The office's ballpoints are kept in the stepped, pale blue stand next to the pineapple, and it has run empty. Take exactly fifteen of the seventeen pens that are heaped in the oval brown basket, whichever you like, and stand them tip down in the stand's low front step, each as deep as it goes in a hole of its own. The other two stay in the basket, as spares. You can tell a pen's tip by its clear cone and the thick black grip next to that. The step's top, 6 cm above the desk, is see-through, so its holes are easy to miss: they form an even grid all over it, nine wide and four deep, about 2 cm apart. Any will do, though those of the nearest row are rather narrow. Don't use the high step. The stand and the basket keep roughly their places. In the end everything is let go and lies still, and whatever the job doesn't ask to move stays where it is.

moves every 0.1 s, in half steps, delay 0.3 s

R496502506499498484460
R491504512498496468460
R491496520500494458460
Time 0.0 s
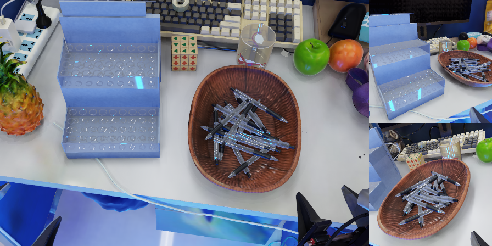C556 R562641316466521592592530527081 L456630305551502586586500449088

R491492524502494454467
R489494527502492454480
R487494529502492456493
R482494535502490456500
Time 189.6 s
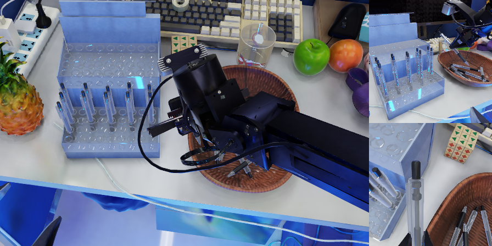C556 R505638354474566570590491542009 L456630305551502586586499449088

R433482475523502513492
R459488488515504511492
R462496496517504511492
R448496495523504513492
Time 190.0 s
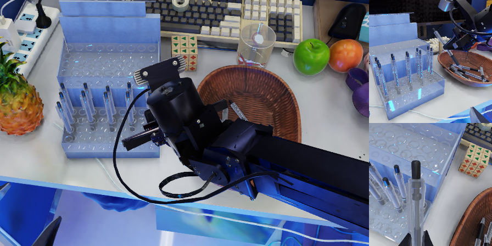C556 R495635350468556577590493543009 L456630305551502586586499449088

R444496491521502513492
R444494499525502515492
R443496509531502518492
R443502511533500520492
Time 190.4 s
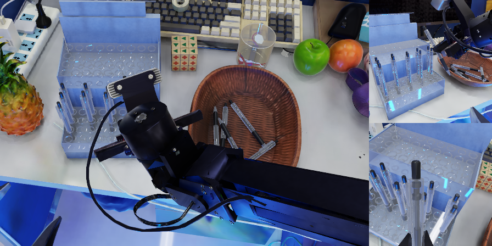C556 R485634347464544582590495543009 L456630305551502586586499449088

R449498515535498522492
R459496520537500522492
R467496518535500522492
R481494511523500515492
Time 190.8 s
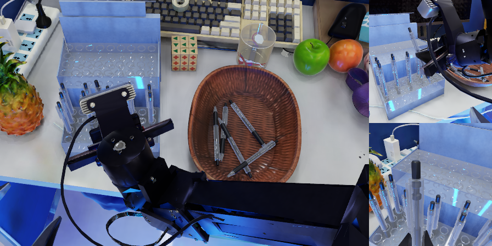C556 R473635349458524588590497544009 L456630305551502586586499449088

R485488511523498517492
R483492513525498517492
R487500511521498513492
R492498510514498509492
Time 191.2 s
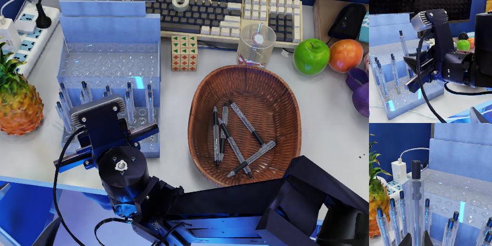C556 R468636351456502590590499544009 L456630305551502586586499449088

R492494510508500506492
R491500512
R491506512
R491510512
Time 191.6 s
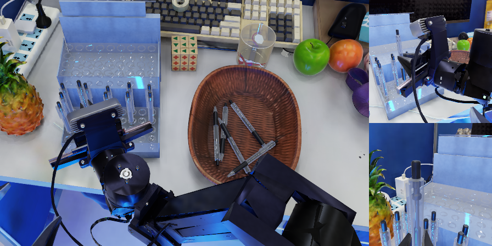C556 R466636353455493589589499545009 L456630305551502586586499449088

R496512510
R500510506
R502506502
R500506502
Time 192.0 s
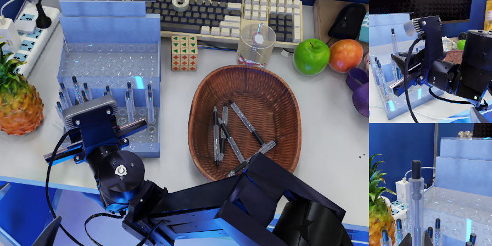C556 R464636355455492589589500545009 L456630305551502586586499449088

R502506502
R502504502
hold
hold
hold
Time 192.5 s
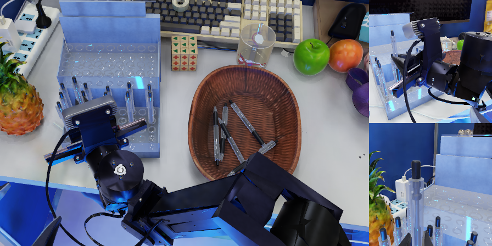C556 R464637355455492589589500545009 L456630305551502586586499449088

R502506500
R504510500
R502514500500500498492
R502514500
R500512500
R500512500
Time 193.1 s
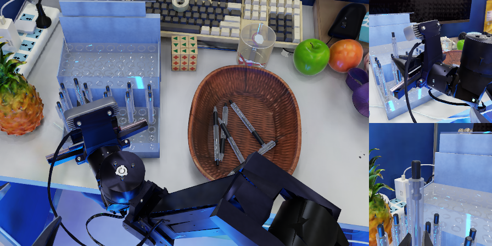C556 R464638355455493589589499545009 L456630305551502586586499449088

R500512500
R500512500
R500514502
R500514502
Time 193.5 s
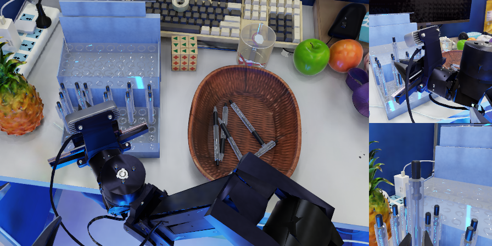C556 R464642355455493589589499545009 L456630305551502586586499449088

R500512502
R500510500
R500512500
R500514500
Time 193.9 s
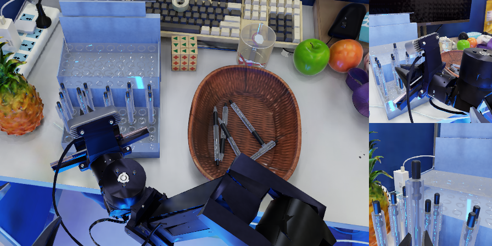C556 R464645355455493589589499545009 L456630305551502586586499449088

R498510500
R498510500
R500512500
R500514500
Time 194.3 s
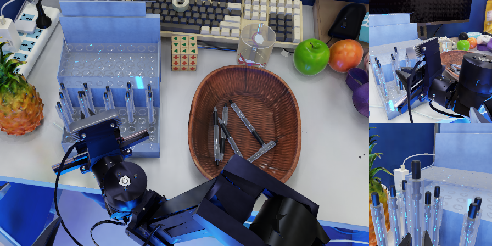C556 R464647355455493589589499545009 L456630305551502586586499449088

R500514500
R500514502
R500514502
R500514500
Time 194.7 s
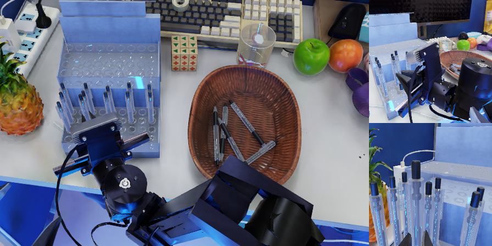C556 R464649355455493589589498545009 L456630305551502586586499449088

R500512500
R500512502
R500508502
R500502500500500502514
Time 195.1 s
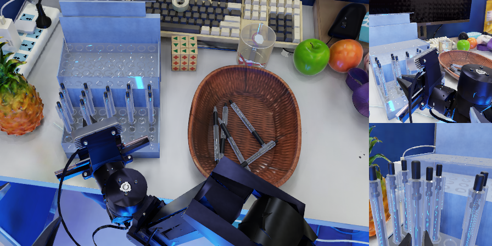C556 R464653355455493589589498545009 L456630305551502586586499449088

R500496500502500502513
R500498500500500502509
hold
hold
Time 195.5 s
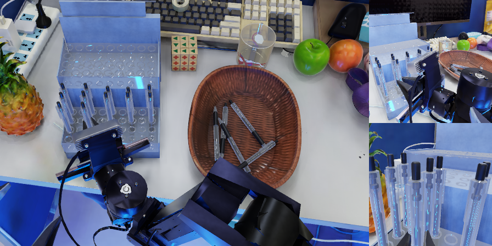C556 R464654355455493589589499545020 L456630305551502586586499449088

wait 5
R504496490
R511494483
R519490473488498505500
R526486469475496511500
R533488472465496512500
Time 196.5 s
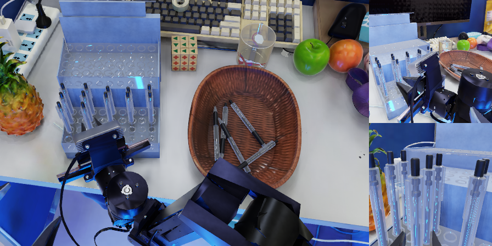C556 R466655353454495589589499546020 L456630305551502586586499449088

R541500472459496512500
R555506475457498512500
R567508477457498512500
R573508486457500510500
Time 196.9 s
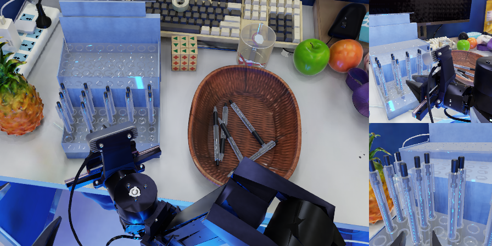C556 R472652348452508588588513546020 L456630305551502586586499449088

R575510490457502510500
R546510494472502507500
R548514496472502505500
R562514495466502506500
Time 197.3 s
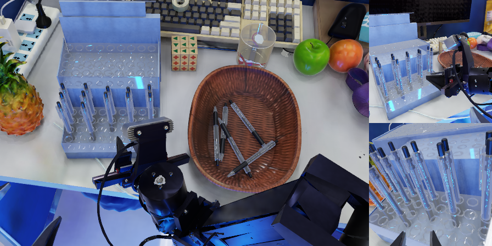C556 R485652345451527583586531541020 L456630305551502586586499449088

R550508501474502505500
R550512501472504505500
R558516495466502504500
R548510498474504503500
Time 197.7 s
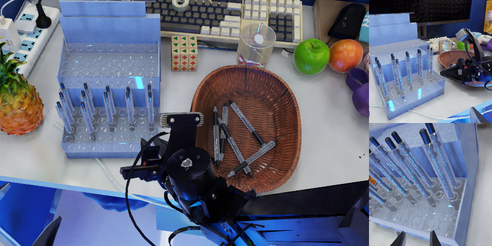C556 R496652346452539579586541532020 L456630305551502586586499449088

R550514501472506503500
R560516499466506504500
R548508502476506503500
R542508500474506503500
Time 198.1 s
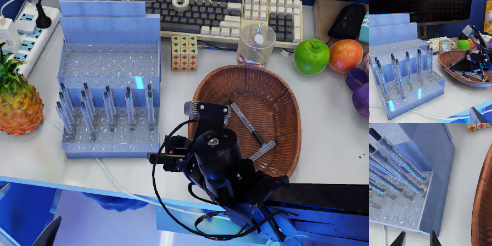C556 R506654346452553570585549520020 L456630305551502586586499449088

R548508498466506504500
R562508503460512502500
R558512499458514502500
R548514494458512500500
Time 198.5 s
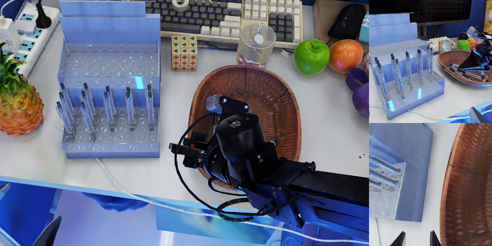C556 R515655347454563563584554508020 L456630305551502586586499449088

R546512494458514500500
R542512492458516498500
R543516490456516498500
R537514490456518496500
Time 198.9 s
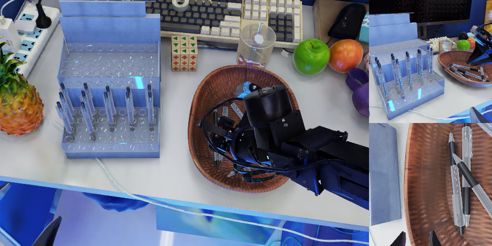C556 R525655349459576550583554486020 L456630305551502586586499449088

R535512488458518496500
R533512488458520494500
R529512485458520492500
R527512485458520490500
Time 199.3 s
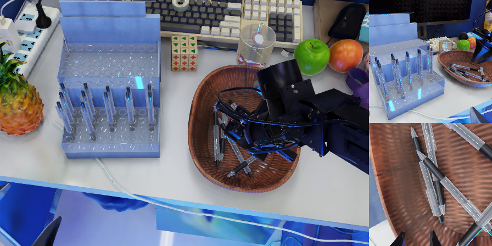C556 R532656349465588534581546463020 L456630305551502586586499449088

R527510485458520490500
R527510483461522488500
R523508483463522488500
R517508485472514491500
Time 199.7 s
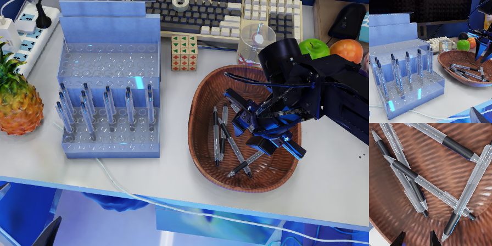C556 R537657349473595516576531443020 L456630305551502586586499449088

R517506485473514489500
R519504487469518484500
R523506485471518485500
R527508481477514487500
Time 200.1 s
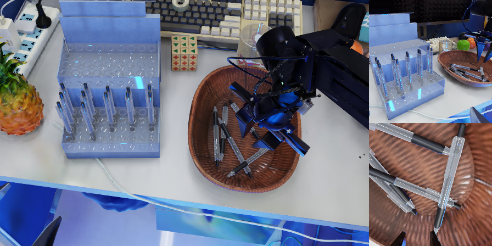C556 R539657348479598500569514429020 L456630305551502586586499449088

R519504485486506491500
R510504491492502496500
R506504492
R506504492
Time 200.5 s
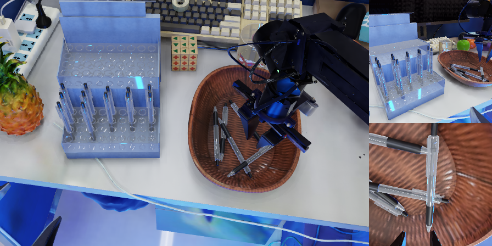C556 R542657347484598491565503424020 L456630305551502586586499449088

R506502492
R506504492
R504502494
R502502496
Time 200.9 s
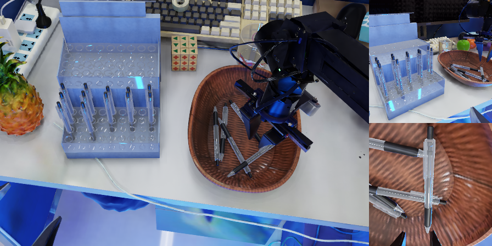C556 R542657347484598490564503423020 L456630305551502586586499449088

hold
hold
hold
R508514504
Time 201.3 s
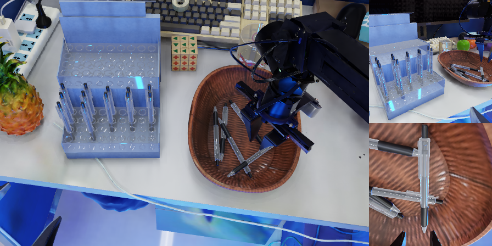C556 R543658346485598489564501423020 L456630305551502586586499449088

R513526511
R511544511
R507552510
R502548506
R496542504
R494532502
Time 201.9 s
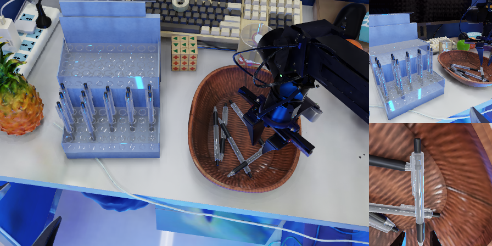C556 R545665347486598488564500423020 L456630305551502586586499449088

R494526502
R494518502
R494514502
R496510500
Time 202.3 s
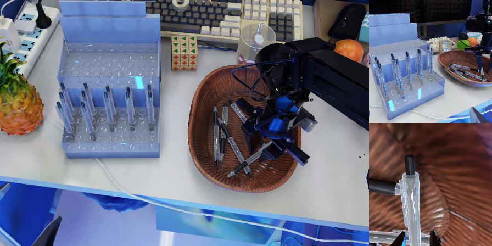C556 R545672347485598488564500423020 L456630305551502586586499449088

R496506500
R496502500
R496500502
R498500500500500500480
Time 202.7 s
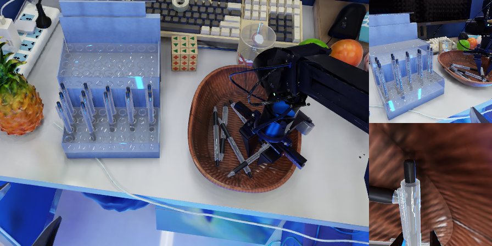C556 R545673347485598488564500423020 L456630305551502586586499449088

R498500500500500500480
R498500502502500500492
R500498502502502500492
R500498500500502500492
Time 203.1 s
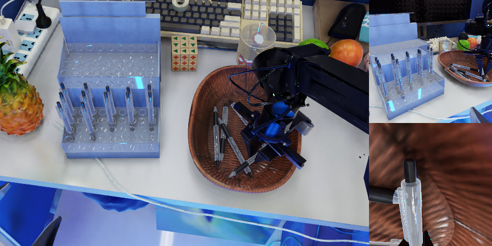C556 R544674347485598489564501423009 L456630305551502586586499449088

R500490500
R500482500
R500470500
R500462500
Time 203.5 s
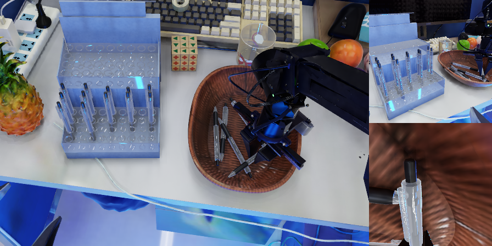C556 R544674347485598489564501423009 L456630305551502586586499449088

R500448500
R500440498
R500426498
R500416496
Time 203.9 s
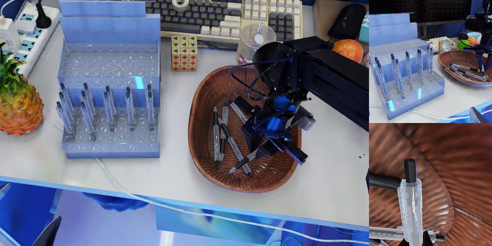C556 R544668347485598489564501423009 L456630305551502586586499449088

R500414494
R502416492
R502448492
R502480492
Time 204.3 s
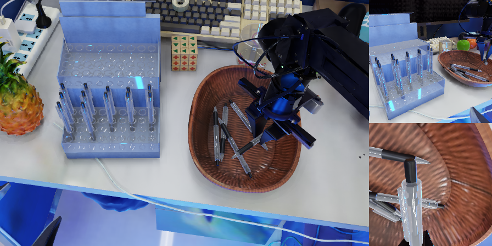C556 R544653348485598490564502423009 L456630305551502586586499449088

R500496494
hold
hold
hold
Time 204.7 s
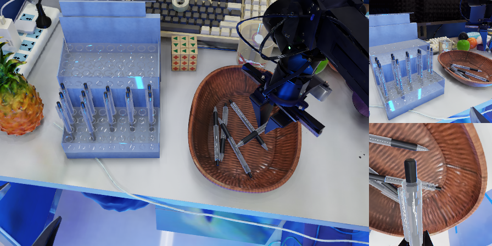C556 R544647348485598489564501423009 L456630305551502586586499449088

R488496501514492503492
R476496503528484505492
R459492510538480506492
R453490516542478506492
R443490517542478504492
R435488517542480504492
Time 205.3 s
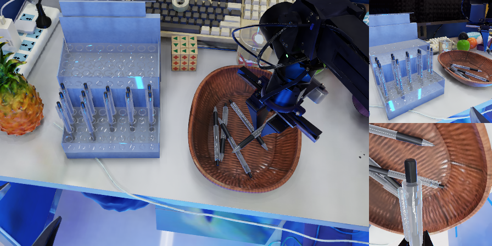C556 R539646347483599502570514430009 L456630305551502586586499449088

R427486516542480502492
R425484516542482500492
R453488516528490501492
R453488516528490499492
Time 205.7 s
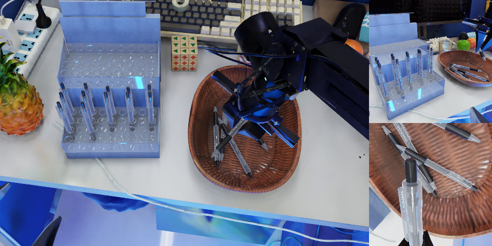C556 R528645347480596521578528444009 L456630305551502586586499449088

R443486513534488498492
R451486510528490499492
R449484513530490500492
R443484517536488496492
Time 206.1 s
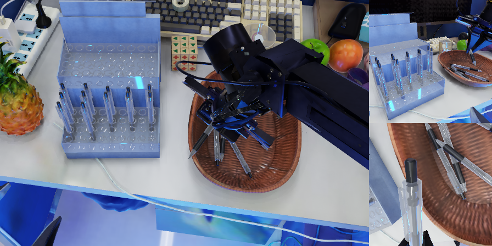C556 R515644348478590537583537459009 L456630305551502586586499449088

R451484512528490497492
R451484514530490498492
R449488515536490492492
R435486513543486490492
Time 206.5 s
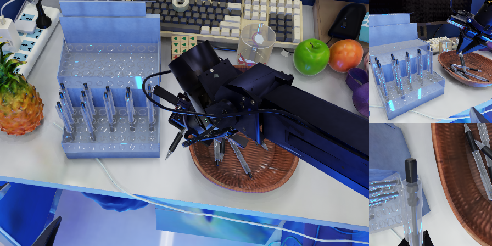C556 R506642348475584548586542471009 L456630305551502586586499449088

R437486515543486490492
R447486519545490490492
R451486518545490488492
R455484516545490488492
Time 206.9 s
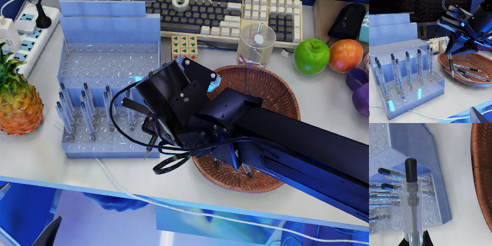C556 R496641349475573564590542487009 L456630305551502586586499449088

R459482518545492488492
R463484518545494486492
R465484516545494486492
R469484514545496484492
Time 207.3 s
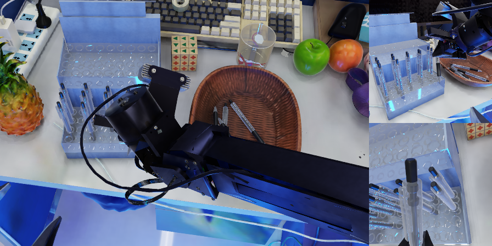C556 R487640351475557578593536504009 L456630305551502586586499449088

R471484515545498484492
R475484513545500484492
R479484513543500484492
R483482513543502484492
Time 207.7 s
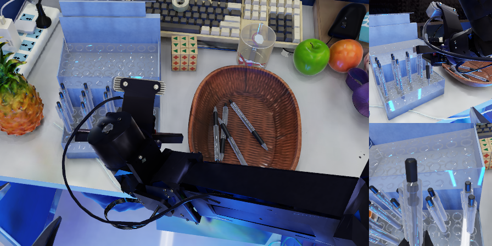C556 R480640352476535591596521517009 L456630305551502586586499449088

R485482511543502484492
R488484509533502490492
R488486509522502495492
R490486509516502499492
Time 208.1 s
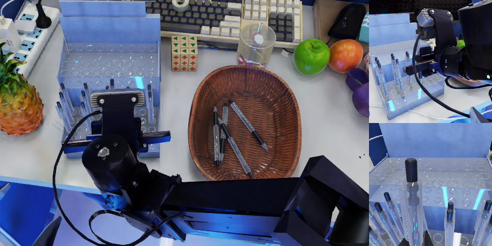C556 R476639354478517596598506521009 L456630305551502586586499449088

R492490510510502501492
R492492510
R494494508
R498494506
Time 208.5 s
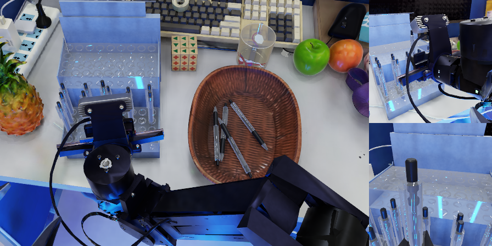C556 R474639356479509597598500521009 L456630305551502586586499449088

R502494504
R502494502
R502494502
R502494502
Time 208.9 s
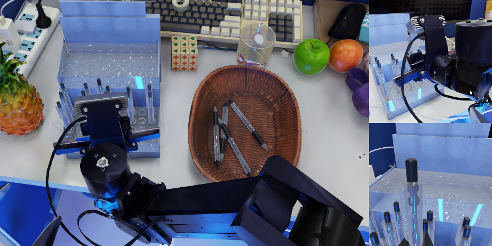C556 R473639356479508597598501521009 L456630305551502586586499449088

R502494502
R502496502
hold
hold
hold
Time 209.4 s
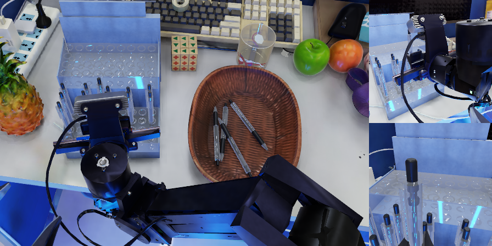C556 R473638357479507598598501521009 L456630305551502586586499449088

hold
R500504502
R500508502
R500514502
R500518500
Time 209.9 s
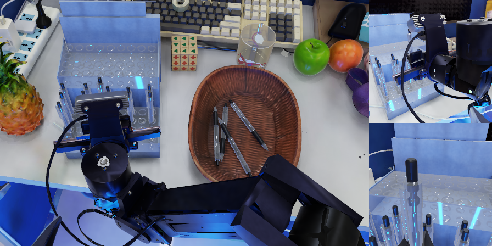C556 R473639357479507598598501521009 L456630305551502586586499449088

R500524500
R500528500
R500536500
R498540500
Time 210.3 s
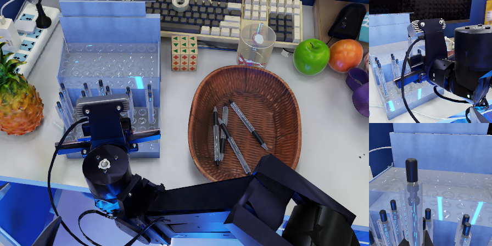C556 R473642357480507598598501520009 L456630305551502586586499449088

R498542500
R498542500
R498532500
R498524500
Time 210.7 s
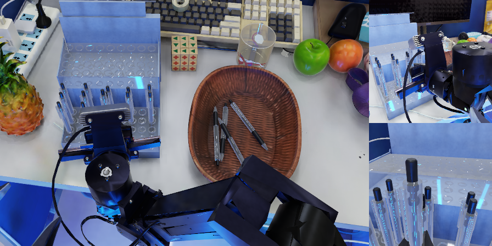C556 R473649357480507598598501520009 L456630305551502586586499449088

R498512500
R498506500
R498502500502498500514
R496502498500498500513
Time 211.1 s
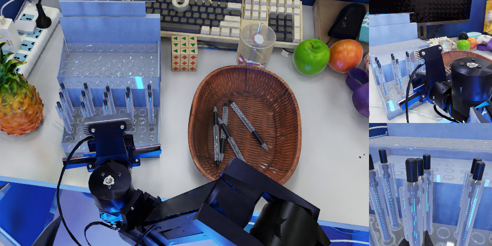C556 R474655357480507598598501520009 L456630305551502586586499449088

R496500498500498498509
hold
R496502498
R496502498
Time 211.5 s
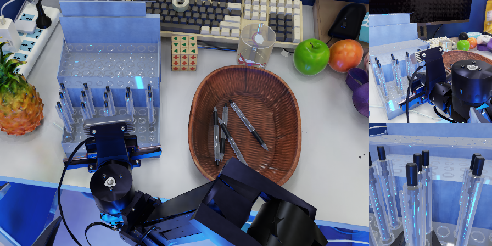C556 R474655358480506598598501520021 L456630305551502586586499449088

R503498488
R509494480
R523488475486500495500
R537482476474500491500
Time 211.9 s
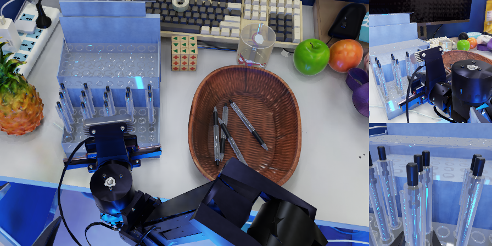C556 R474655357480507598598500520021 L456630305551502586586499449088

R559488483469500488500
R573502488465500486500
R558508493473500489500
R560506497474500491500
